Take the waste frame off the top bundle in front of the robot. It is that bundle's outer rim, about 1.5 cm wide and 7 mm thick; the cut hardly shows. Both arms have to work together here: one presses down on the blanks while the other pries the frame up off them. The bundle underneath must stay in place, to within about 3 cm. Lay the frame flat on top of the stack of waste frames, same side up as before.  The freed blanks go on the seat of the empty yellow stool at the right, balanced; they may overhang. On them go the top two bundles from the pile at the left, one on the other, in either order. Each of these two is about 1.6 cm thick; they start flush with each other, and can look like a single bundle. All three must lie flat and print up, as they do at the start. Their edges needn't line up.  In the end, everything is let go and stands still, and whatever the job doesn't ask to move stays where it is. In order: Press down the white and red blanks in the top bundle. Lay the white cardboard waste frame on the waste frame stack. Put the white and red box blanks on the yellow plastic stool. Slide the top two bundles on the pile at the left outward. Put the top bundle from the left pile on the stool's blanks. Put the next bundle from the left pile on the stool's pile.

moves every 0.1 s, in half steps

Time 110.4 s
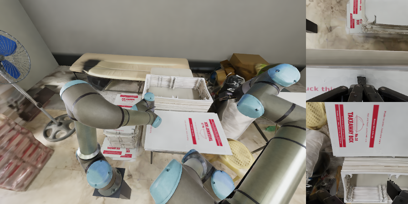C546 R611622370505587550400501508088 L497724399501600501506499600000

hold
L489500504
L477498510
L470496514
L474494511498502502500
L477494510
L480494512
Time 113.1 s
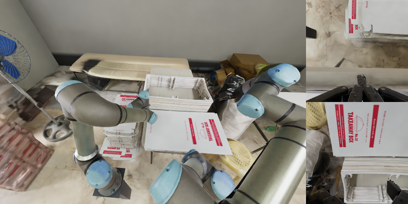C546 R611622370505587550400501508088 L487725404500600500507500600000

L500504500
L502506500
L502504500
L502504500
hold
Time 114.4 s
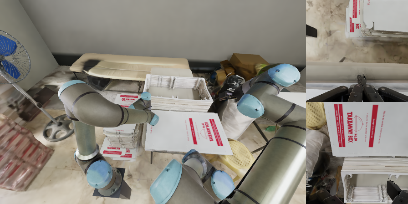C546 R611622370505587550400501508088 L491726402499600500507500600000

L532498484
L532498484500498500500
L532498484
L524498487
L524498489500498498500
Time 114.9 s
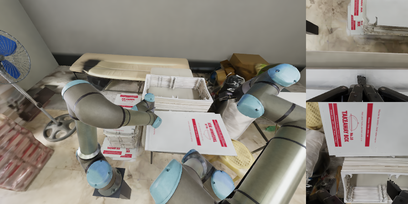C546 R611622370505587550400501508088 L497726398499600500506500600000

L526498487
L534496484
L534498484500498500500
L532498486
L524498489
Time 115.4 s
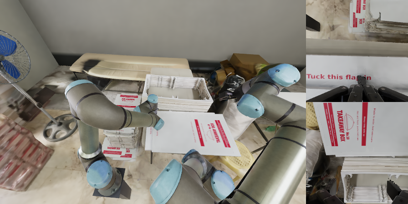C546 R611622370505587550400501508088 L503726395499600500504500600000

L524498489
L526498487500498498500
L532498484
L534498484
L532498484500498500500
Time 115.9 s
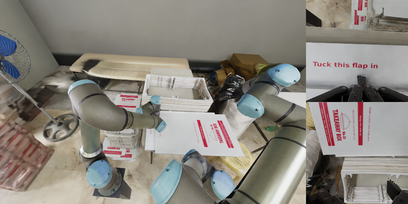C546 R611622370505587550400501508088 L509726392500600500503500600000

L526498489
L519490492
L515484495
L517446493
L519416492
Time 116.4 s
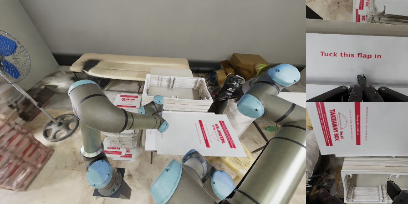C546 R611622370505587550400501508088 L512721390499600500502500600000

L513430495
L506470499
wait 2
R504504501
R519514505495500505500
R540530509488500510500
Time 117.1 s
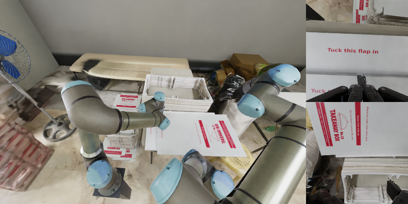C546 R613624371504588548400500508088 L514715389499600500502500600000

R565548510483500517500
R583562509480500522500
R601578506477502529500
R612590502474502535500
R623604494473500542500
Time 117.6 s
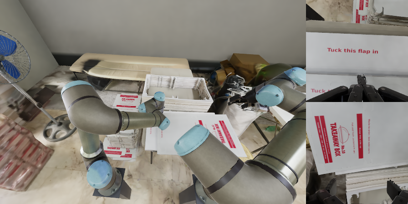C546 R634640372484593532403480510088 L514715390500600500502500600000

R629616482476500547500
R630626468479500551500
R628632454482502556500
R624636443487502561500
R616640432494506564500
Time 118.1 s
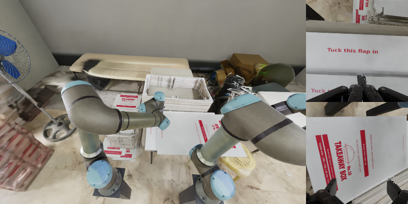C546 R662669363445582519420443517088 L514715390500600500502500600000

R604640424499508563500
R593638418506510564500
R579634412512510563500
R567630410516514562500
R551622413519516558500
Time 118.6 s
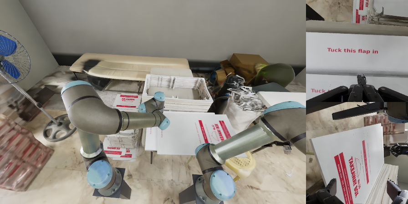C546 R681700343415544529459410516088 L514715390500600500502500600000

R542612417520516553500
R531600423521516547500
R522588431520516541500
R513576441519516535500
R510562453517514527500
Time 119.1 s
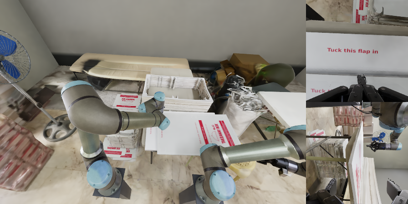C546 R687721327411508544493400504088 L514715390500600500502500600000

R506546466512512520500
R502526479508508511500
R501512492503504506500
hold
hold
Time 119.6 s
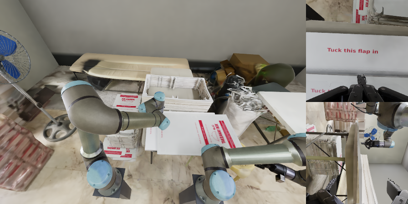C546 R687725324413500548500400500088 L514715390500600500502500600000

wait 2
L504500499500502498500
L518504501501510496500
L537508503502520491500
L556516504506532487500
L574518503507542482500
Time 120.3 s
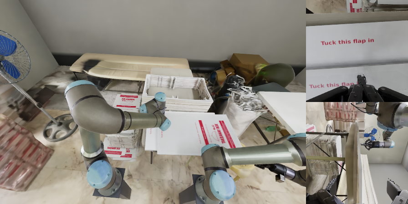C546 R687726324413500549500400500088 L521716390506600502516497599000

L587520500510552480500
L595522497512558479500
L603520495516564477500
L606518492520568474500
L609516486522570474500
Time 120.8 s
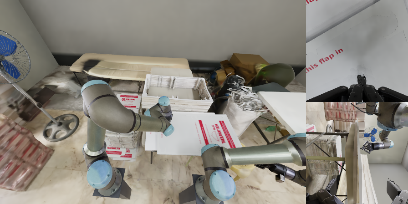C546 R687726324413500549500400500088 L543719390526596506557479579000

L606514480524568475500
L601514475526566477500
L595510474528564476500
L587508474528562476500
L574506472527556479500
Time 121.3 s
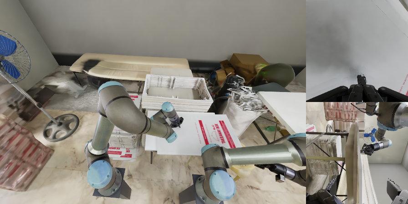C546 R687726324413500549500400500088 L564721385547588507581454536000

L564502474525548481500
L550502474522538486500
L537502479516528489500
L524502485509516494500
L511504492504508497500
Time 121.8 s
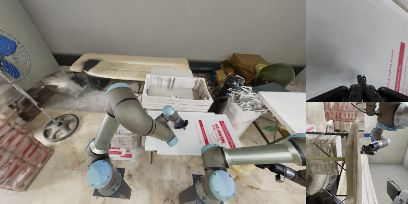C546 R687726324413500549500400500088 L574721381557582505581443509000

L504504497
L500504498
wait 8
L500502500
L500504500
L500506500
